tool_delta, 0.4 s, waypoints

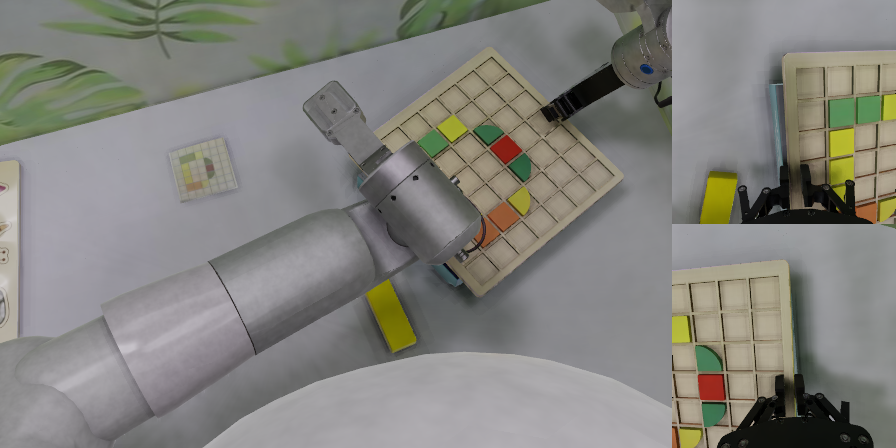R 252 844 461, -32 94 14, 76 17 63, 9. L 83 844 326, 6 95 32, 75 -26 61, 11. Camera 904, 0 94 35, 100 0 0

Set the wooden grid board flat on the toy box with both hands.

R500502504500500500491 L499499504499500500489
